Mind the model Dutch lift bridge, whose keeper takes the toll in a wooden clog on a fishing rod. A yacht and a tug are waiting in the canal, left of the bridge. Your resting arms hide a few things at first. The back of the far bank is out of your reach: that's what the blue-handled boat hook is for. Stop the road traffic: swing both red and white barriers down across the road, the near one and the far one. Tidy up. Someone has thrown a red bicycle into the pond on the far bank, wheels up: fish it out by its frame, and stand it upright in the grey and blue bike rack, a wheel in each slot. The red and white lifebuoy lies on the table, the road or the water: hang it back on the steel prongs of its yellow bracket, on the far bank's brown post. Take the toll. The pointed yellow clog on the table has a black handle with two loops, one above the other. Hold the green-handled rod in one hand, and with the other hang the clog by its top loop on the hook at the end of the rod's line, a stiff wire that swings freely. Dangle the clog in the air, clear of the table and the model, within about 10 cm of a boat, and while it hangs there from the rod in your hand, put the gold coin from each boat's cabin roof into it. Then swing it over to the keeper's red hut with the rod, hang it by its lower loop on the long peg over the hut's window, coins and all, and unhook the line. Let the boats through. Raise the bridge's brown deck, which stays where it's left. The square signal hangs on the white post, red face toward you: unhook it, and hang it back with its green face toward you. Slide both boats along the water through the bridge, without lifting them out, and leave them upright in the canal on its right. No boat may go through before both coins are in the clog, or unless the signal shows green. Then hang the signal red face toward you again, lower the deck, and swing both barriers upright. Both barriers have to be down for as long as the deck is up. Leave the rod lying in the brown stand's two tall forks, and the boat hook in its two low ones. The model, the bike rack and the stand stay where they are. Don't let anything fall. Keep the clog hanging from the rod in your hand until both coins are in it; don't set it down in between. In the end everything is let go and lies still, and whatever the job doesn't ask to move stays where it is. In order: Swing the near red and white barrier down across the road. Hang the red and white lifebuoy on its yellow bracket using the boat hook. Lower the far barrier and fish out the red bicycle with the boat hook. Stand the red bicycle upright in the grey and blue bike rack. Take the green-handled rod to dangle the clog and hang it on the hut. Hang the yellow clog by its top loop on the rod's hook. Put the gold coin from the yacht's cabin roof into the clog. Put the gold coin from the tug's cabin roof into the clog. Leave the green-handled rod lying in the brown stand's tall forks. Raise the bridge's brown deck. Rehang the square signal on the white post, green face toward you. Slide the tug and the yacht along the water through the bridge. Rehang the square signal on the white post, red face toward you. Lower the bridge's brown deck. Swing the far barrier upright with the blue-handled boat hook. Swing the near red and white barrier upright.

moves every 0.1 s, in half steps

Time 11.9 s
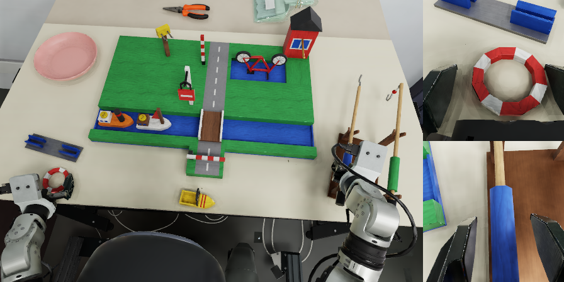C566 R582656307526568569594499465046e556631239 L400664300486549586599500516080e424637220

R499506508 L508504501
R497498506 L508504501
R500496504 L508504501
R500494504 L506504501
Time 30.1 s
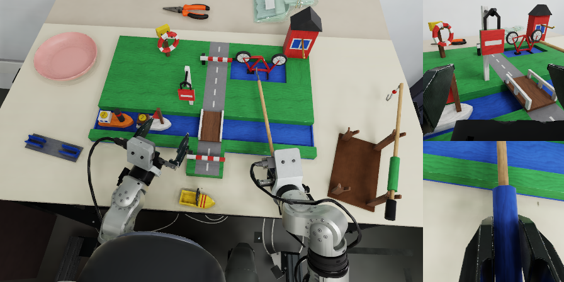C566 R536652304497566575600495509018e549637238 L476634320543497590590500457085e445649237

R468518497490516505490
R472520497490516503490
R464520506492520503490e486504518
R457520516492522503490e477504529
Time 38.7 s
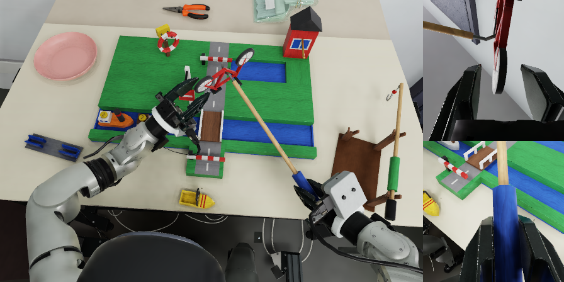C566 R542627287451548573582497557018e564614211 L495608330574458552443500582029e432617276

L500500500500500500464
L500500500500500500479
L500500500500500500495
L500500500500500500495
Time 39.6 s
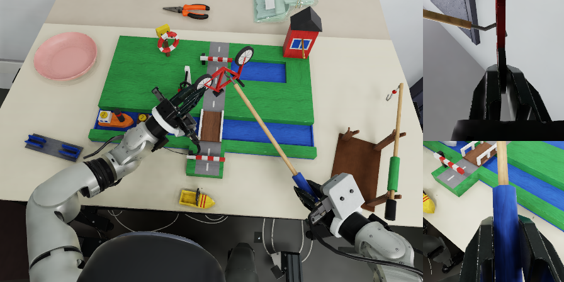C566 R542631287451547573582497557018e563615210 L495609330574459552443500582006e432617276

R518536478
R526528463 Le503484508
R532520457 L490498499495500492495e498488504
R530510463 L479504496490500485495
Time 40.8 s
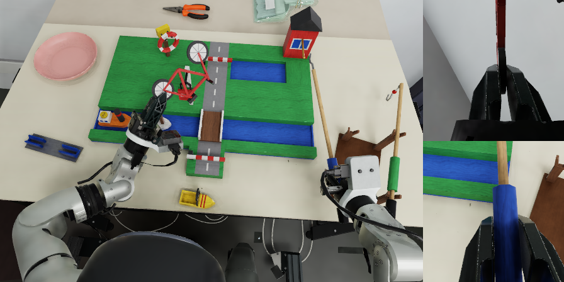C566 R566640299499559580600497503018e564621223 L473611328546446570462560571006e424623267

R585546548472562505490 L430494485465506437495
R585546544473560507490 L432492485467508437495
R572538535476548504490 L434494485467508437495
R553530527482536504490 L432494483467508437495
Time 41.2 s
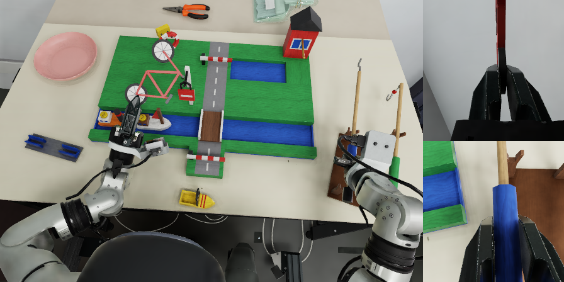C566 R580645308521569569595500470018e562622239 L460613326526450582490583554006e419624259

R531520511488520499490e502484524 L434492483467510437495
R511510505494508499490e507486505 L434490483469510437495
R495498507 L434492485469508437495
R489496509 L436492484469506435495
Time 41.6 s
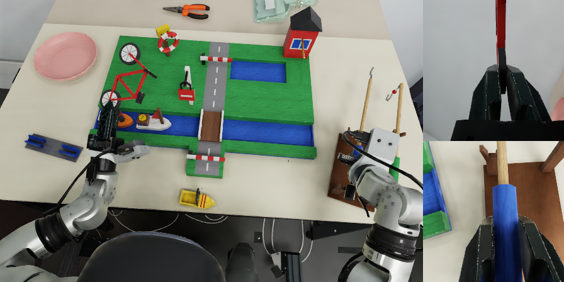C566 R584648308527572564593498463018e563621241 L447614324511463592523591534006e414622250

R493496507 L436494484475502434495
R492494505 L436496484479498434495
R495492507 L436502486485490433495
R494492505 L436506486489484433495
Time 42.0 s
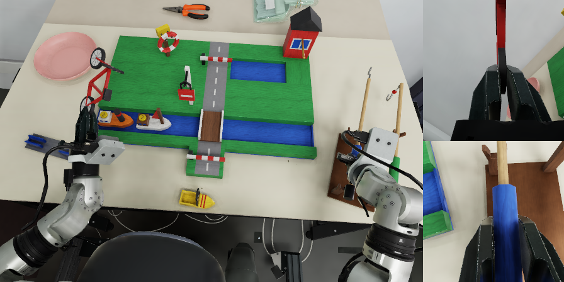C566 R583648308526572564593498464018e563620241 L436616322493476597557579524006e412623242

R496496504e508488495 L438514488493474434495
R498498502e507488493 L441520490496468440495
L445530490496462444495
R500508498 L447532489499458448495
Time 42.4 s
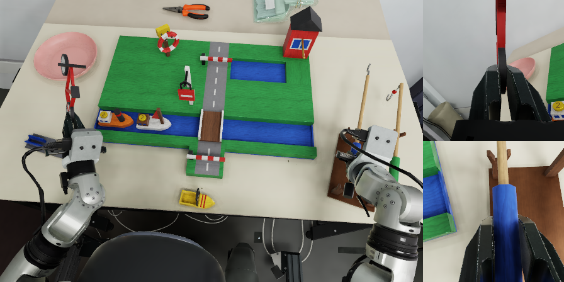C566 R582647309526571565594498465018e564619240 L426620320466486593577553536006e418632241

R504504496 L451536491501454452495
R504502498 L453540491501450456495
L455544491502446460495
L457544490502446462495
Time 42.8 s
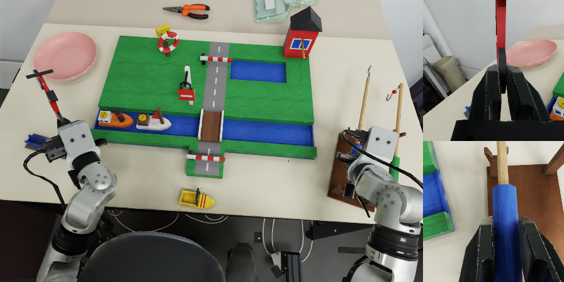C566 R583648308526572564593498464018e564619240 L419626320437498578574529561006e429641247

L459544490502444464495
L461544490502444464495
L463542490502444464495
L461540488504444463495
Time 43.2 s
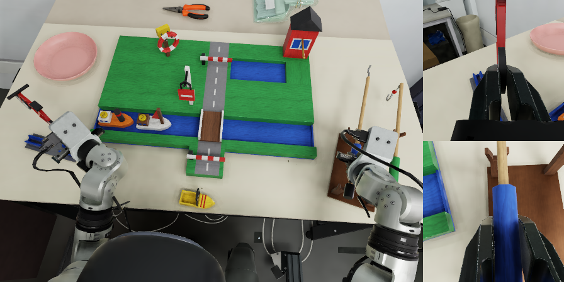C566 R583648309526572565593498464018e564619240 L412634319417517552554511583006e441643256

L463548488504446465495e563492544
L465556490503448468495e559486542
L477562490502464482495
L483560494502482496495
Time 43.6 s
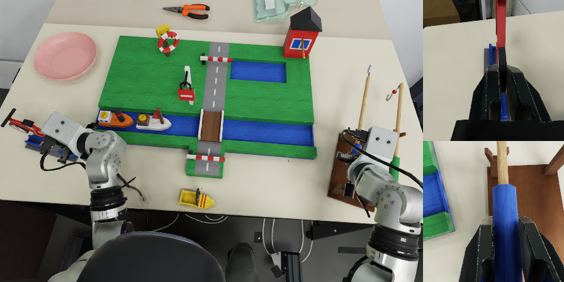C566 R583648309526572565593498464018e564619240 L407645318410535527530502595006e450642262

L498534500502496504495
L505506506503502508495
L507488507503504508495
L509484507503504508495
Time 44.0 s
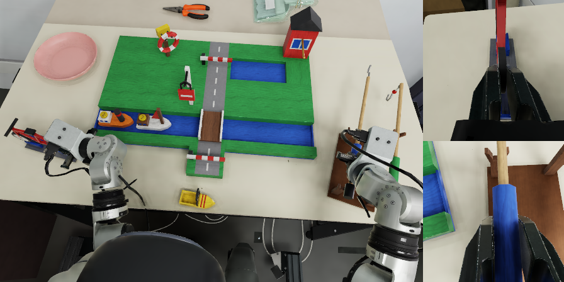C566 R583648309526572565593498464018e564619240 L405650316410536524526502596006e450642261

L509484507503504508495
L509484507503504508495
L509486507503504508495
L504488504503502506495
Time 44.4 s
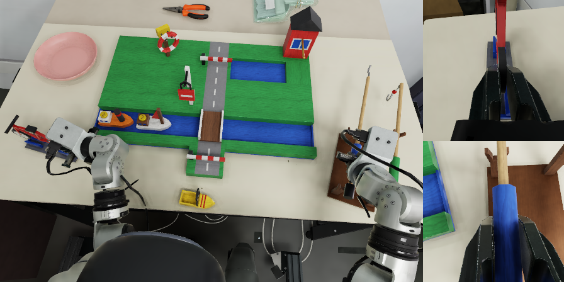C566 R583648309526572565593498464018e564619240 L406648317409533526528502596006e450642261

L502494502
hold
hold
hold
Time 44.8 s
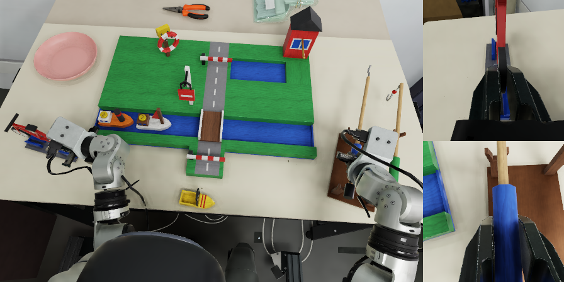C566 R583648309526572565593498464018e564619240 L406648318409532526528501596006e450642261

hold
R498516498 L504518500
R498532498 L506536501
R498542498 L506542501
R498544500 L506538501
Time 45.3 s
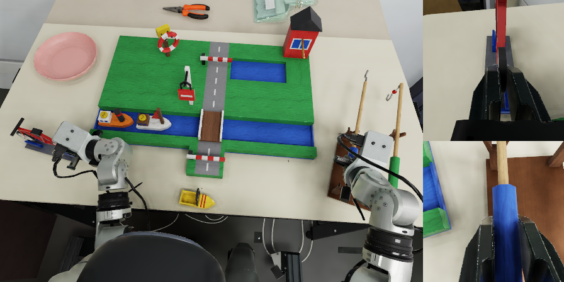C566 R583652308526572564593498464018e563621239 L407653317409532526528502596006e451643260

R500536502 L504534502
R500530502 L502534502
R502520500 L502522502
R500514498 L502512500
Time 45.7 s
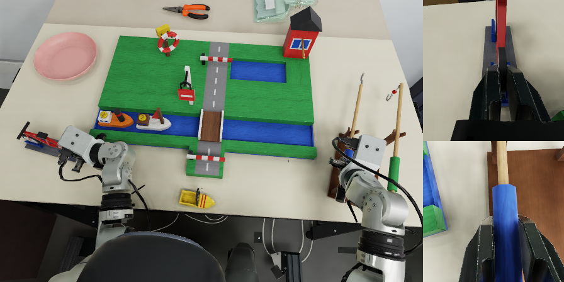C566 R582656309526571565593498464018e563622238 L407657317409532526528501596006e451643260

R502508496 L502504500
R502508496
R500508496
R502508496
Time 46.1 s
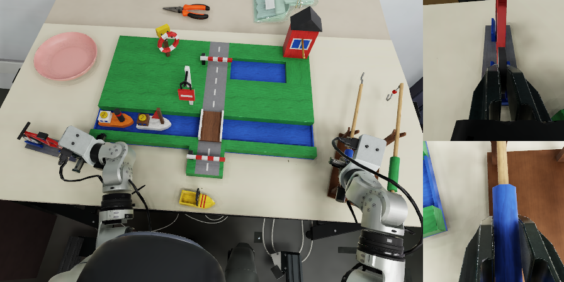C566 R582656309526571565593498464018e562622238 L407657317409532526528501596006e451643259

R500508496
R500506496
R500506496
R500506496
R500504496
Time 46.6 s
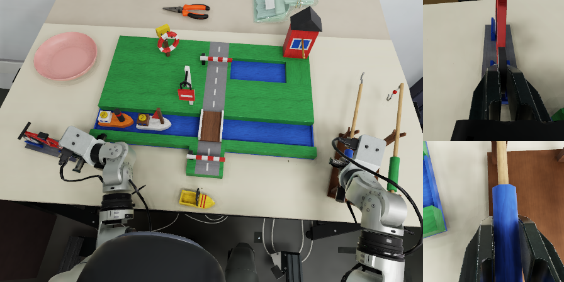C566 R582657309526571565593499464018e562623238 L407658317409532526528501596006e451643259

R500504496
hold
hold
R500500500498500500528 L500500500500500498540
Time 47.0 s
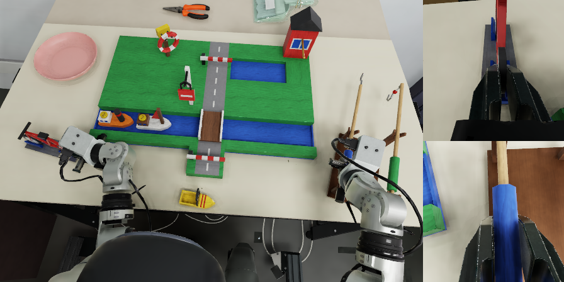C566 R582657308526572565593498464019e562623238 L407658318409532526528501596010e451643259

R500500500498500500528 L500500500500500498540
R500498502500500500523 L500500500500500500540
R499492508506500499505 L500500500500500500521
R499492508 L500500500500500500508
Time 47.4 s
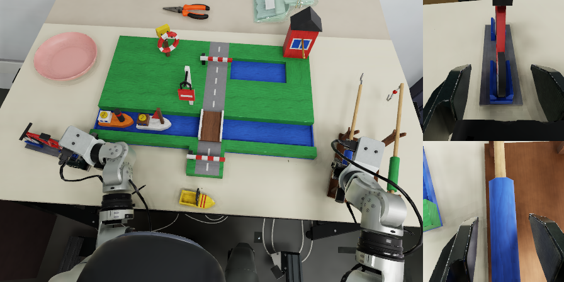C566 R583658308526572564593498464044e562623238 L407658318409532526528502596055e451643259

R499494506
R498496502
hold
hold
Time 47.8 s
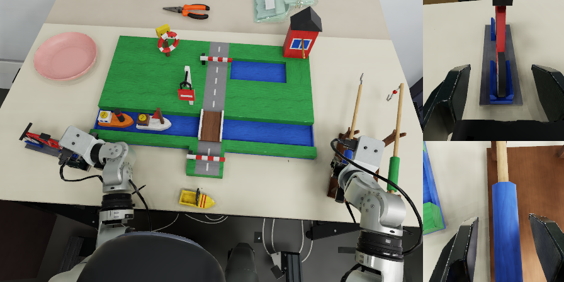C566 R582657308526572565593498464044e562623238 L407658318409532526528502596056e451643259

R497480490 L521486494500508500500
R494460481 L541470490500514500500
R491438471 L559456492500532500500
R495424466504498500500 L562450498500546500500
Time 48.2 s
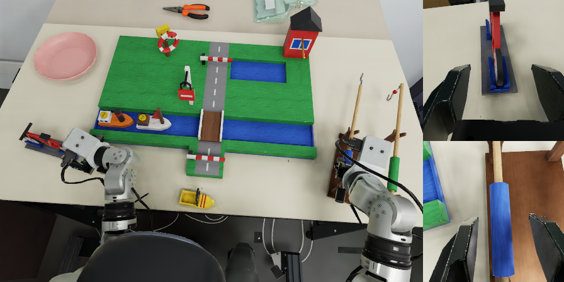C566 R582650305527571565593498463044e563621235 L413653316412532535538502592056e452646254

R518410460514496497500 L563452506500566498500
R538400456524494496500 L564454514500578498500
R564404461525494493500 L564456514500586498500e461508456
R573416468526494495500 L566458513498588496500e454502465
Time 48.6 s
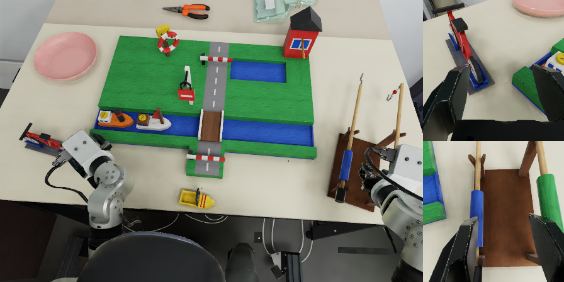C566 R589636297527564572594499466044e567616227 L423646317436533570574502567056e446648246

R581448482517498494500 L565462507498586496500
R577476488512502497500 L559466502498584498500
R550492497506502499500 L564476495496586496500
R528502495 L563480491496586496500
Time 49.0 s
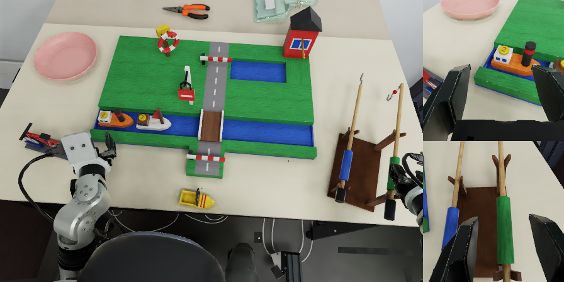C566 R599632296527558577594500466044e568610224 L432640317473534590596503527056e437646242

R510502495 L565486483496584496500
R508500495 L564490477498582496500
R508500495 L565494471499582494500
R508500495 L563496467501580494500
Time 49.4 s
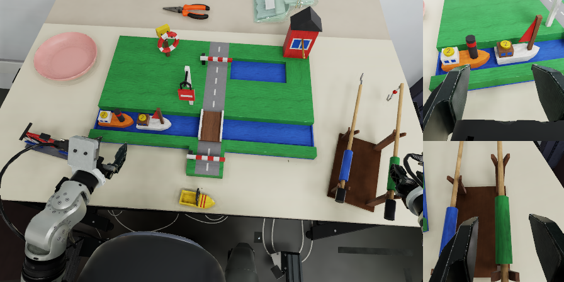C566 R600632295527558577594501467044e568610224 L445639313529537588595501469056e423638235

R506500497 L563502463502580496500
L560504460504578498500
L562514455502580500500
L560516454502578500500
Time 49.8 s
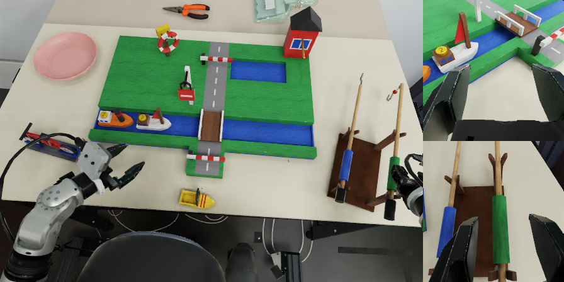C566 R600632295527559576594500466044e568610224 L458641305569535564568499427056e417633233

L559520452502578500500
L559522452502576498500
L561530449500576496500
L561534447500574496500
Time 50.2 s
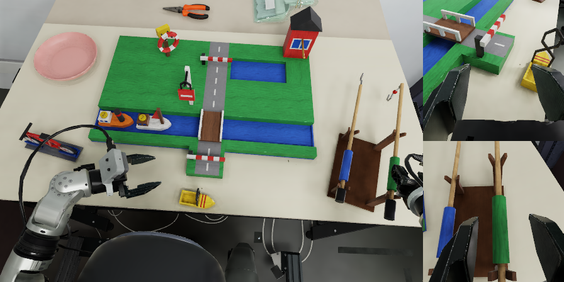C566 R600632295527559576594500466044e568610224 L470644297591532524526499403056e417632240

L559538446500570496500
L557538448499566494500
L542532459499552494500
L531526469498538496500
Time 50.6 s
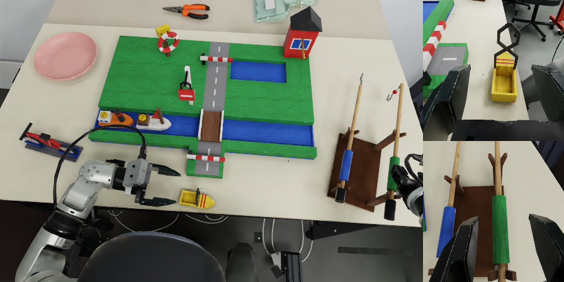C566 R600632295527559576594500466044e568610224 L481649289595529488487500401056e422635249

L511514485498518498500
L502504498500506498500
L494498505
L495494509
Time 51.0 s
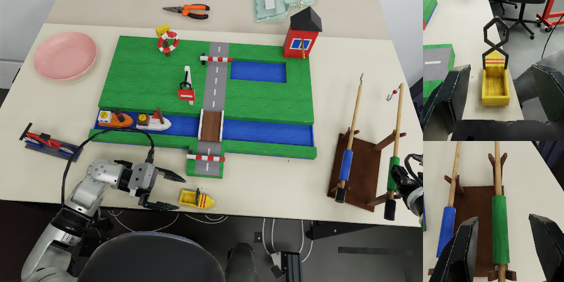C566 R600632295527559576594500466044e568610224 L482651287594529481480499402056e423636250

L495494509
L495494509
L495494509
L497494506
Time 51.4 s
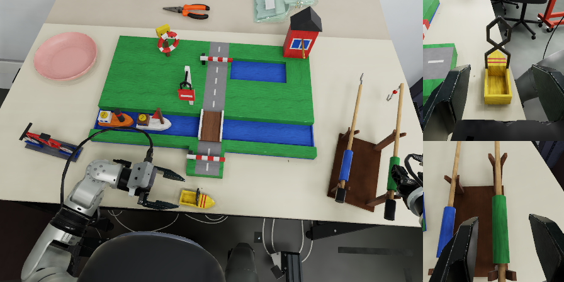C566 R600632295527559576594500466044e568610224 L482651287594529482481499402056e423636250

L498496502
hold
hold
hold
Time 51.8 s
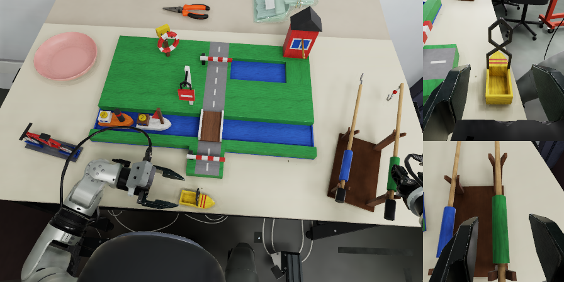C566 R600632295527559576594500466044e568610224 L481651288594528483482499402056e424636250

hold
R501518508494502501500 L514514497
R504536516486502503500 L526526495
R506548517483502506500 L535538492
R507556513481502506500 L535542492
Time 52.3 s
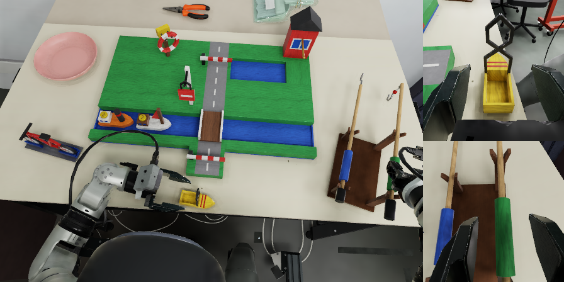C566 R600636298527563573594500466044e568609228 L486654286595526482481499402056e426638250

R505552508486502503500 L533532493
R505544506492502501500 L531524493
R505536508 L529516493
R503530510 L531516493e509502509
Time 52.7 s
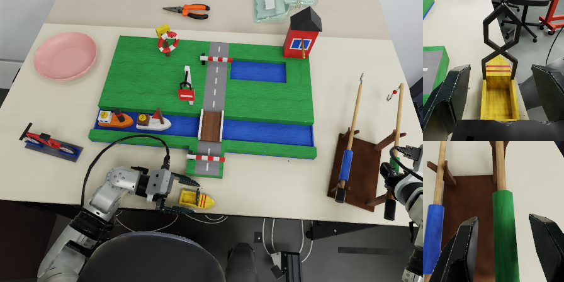C566 R601643300527567570594499465044e568610231 L491657286595527482482499402056e428640250

R501520506 L522512496
R498512502 L512508495
R498506502 L504504498
R498504502
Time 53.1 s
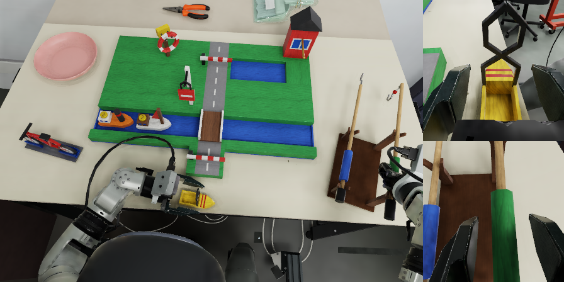C566 R602644300527567569593499464044e568611232 L493658285594528482482499402056e429640251

R496504502
hold
hold
hold
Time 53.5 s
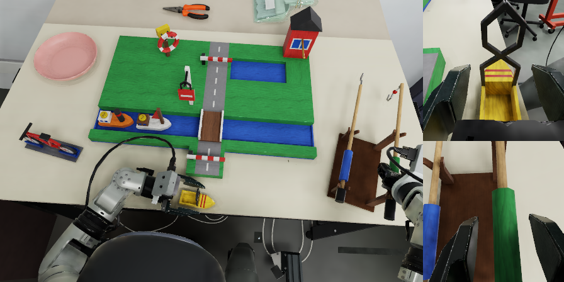C566 R602645300527567569593499465044e568611232 L493658285594528482481499402056e429640251

hold
hold
R500500500500500502460 L498500500500500500460
R500500500500500502460 L500500500500500500460
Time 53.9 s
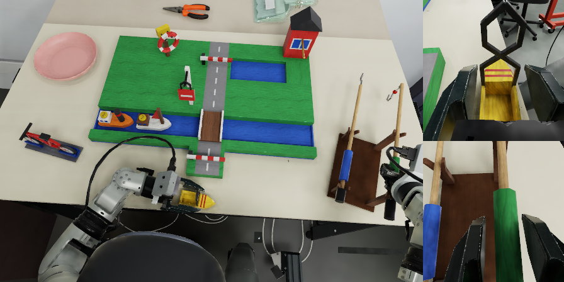C566 R601645300527567570594499465024e568611232 L493658285594528482481499402037e429640251

R500500500500500500469 L500500500500500500460
R500500498500500500483 L500500500500502500470
R500500500500500500483 L500500500500500500470
R500500500500500500483 L500500500500500500470
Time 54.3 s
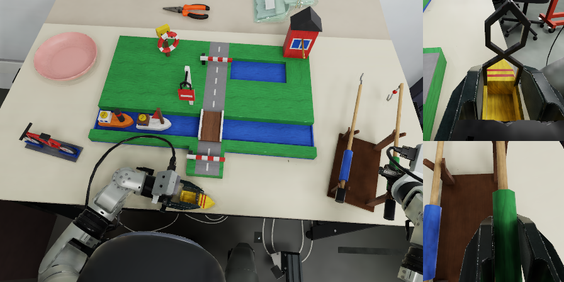C566 R601645301527567570594499465018e568611232 L493658285594528482481499402031e429639251

R502476498 L500480498
R500452498 L500460498
R492428499502496500490 L496442502
R484414502508494499490 L493436507498500498490
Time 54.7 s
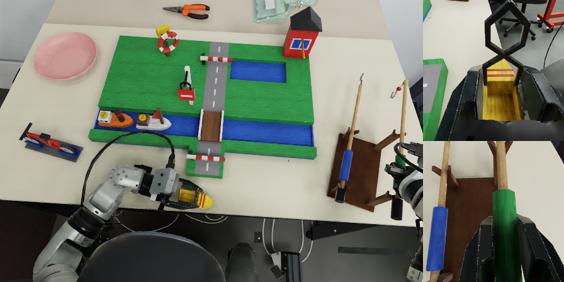C566 R601638300526567569594499466018e568609231 L492652285594529481480499402031e427637252

R436432488518476496490 L481436514500502498490
R393450477528462495490 L472438521500504498490
R377456474534446497490 L462442526500506498490
R386442484538442496490 L460442526498506498490
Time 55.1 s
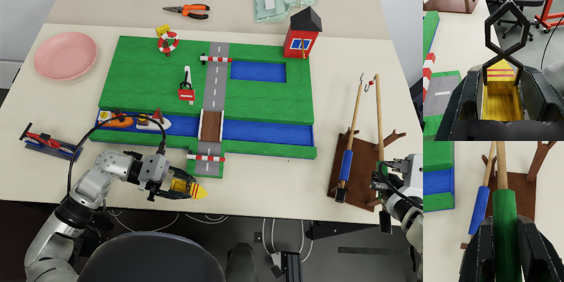C566 R585633294509560579599503487018e567611219 L488642288593529478477500403031e424633256

R412454483532444497490 L457446529498504498490
R428472479524446498490 L457446529498504498490
R439482478518448498490 L459450528500504496490
R445490477516448500490 L463452528
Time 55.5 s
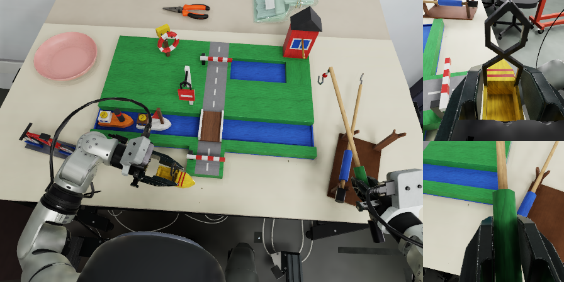C566 R571630290481550585598504520018e565612211 L482634293592529474473499404031e422628260

R447496475514450501490 L474470519e485466514
R449500473512450501490 L485482512e483470506
R451506469508450501490 L494494505
R451508469508450503490 L502494504
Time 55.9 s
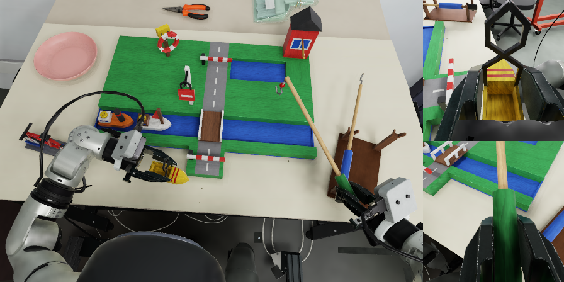C566 R562630286455543578587502549018e564612209 L479632294592528473472499404031e421624261

R451510469508450503490 L499494506
R450510467508450503490 L499494506
R450508467508450503490 L496494504e492484503
R448510467507450505490 L498496504e490482503
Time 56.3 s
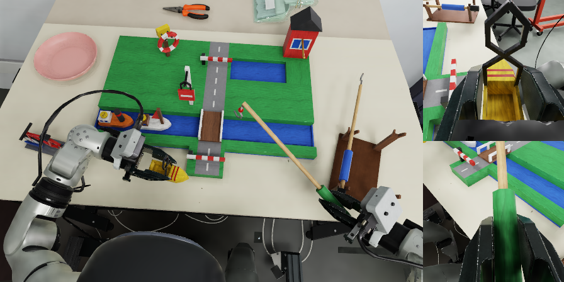C566 R552631281432539562568500574018e564613209 L479631294593528474473500404031e420624261

R448510467507452505490
R450512467507452505490
R457508470506458503490
R464508478504464502490
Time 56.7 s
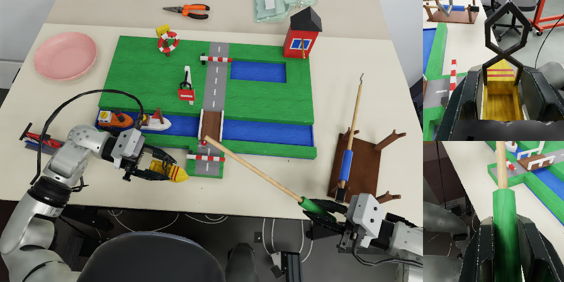C566 R543632276416535542545498589018e564615212 L479631294593527474473499404031e419622262

R470506483500474502490e509482511
R475504489498478502490e511474511 Le494484503
R483498492500488504490 Le494486503
R492496499503496506490
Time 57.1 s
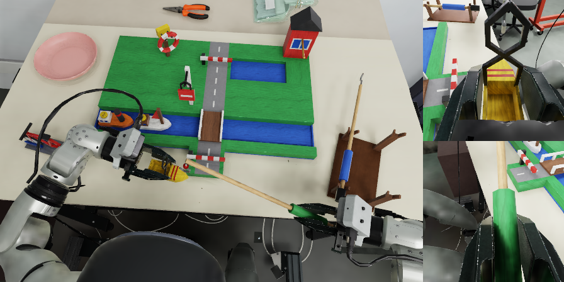C566 R539633274412536531533498595018e566612214 L479631294593528474473500404031e419621262

R498496500
hold
hold
hold
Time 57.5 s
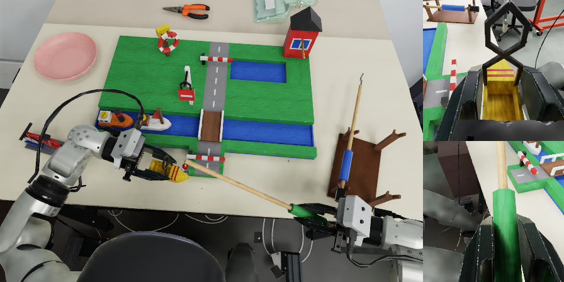C566 R539632274412535531532498595018e566612214 L479631294593528474473499404031e419621262

hold
hold
hold
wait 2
L512504495500502500490
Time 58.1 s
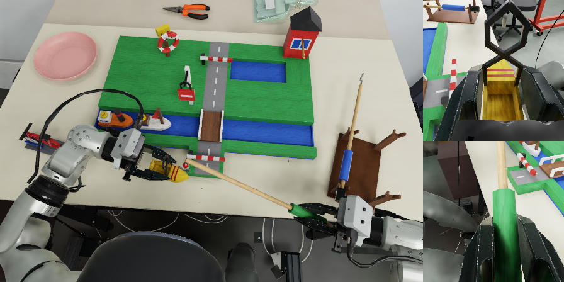C566 R539632274411534531533498595018e566612214 L479631294593528474474499404031e419621262

L525508491500504498490
L535510486
L537512486
L533512489
